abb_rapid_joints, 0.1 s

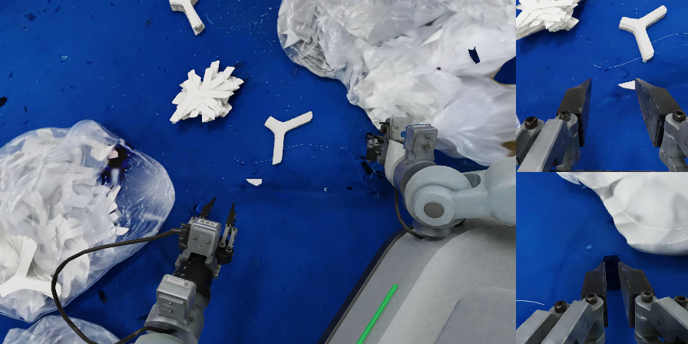R joints -94 58 0 95 68 21 55, 184 -361 10, 39 -45 -80, -78 -63 -2, 12. L joints 35 -43 52 -95 -34 4 7, 348 -23 144, 30 -75 -59, -93 -37 0, 35. Camera 250 -1 758, 13 -17 -98, -81 -59 0
T_ROB_R: MoveAbsJ [-93.6,57.8,0.2,94.8,67.5,20.5,55.4], vmax, fine, tool0;
T_ROB_R: g_MoveTo 12.1;
T_ROB_L: MoveAbsJ [35.2,-42.7,51.8,-94.6,-34.3,3.6,7.1], vmax, fine, tool0;
T_ROB_L: g_MoveTo 35.1;

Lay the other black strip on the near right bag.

T_ROB_R: MoveAbsJ [-93.9,57.5,0.3,95.3,67.8,20.2,55.7], vmax, fine, tool0;
T_ROB_R: g_MoveTo 2.3;
T_ROB_L: g_MoveTo 35.4;
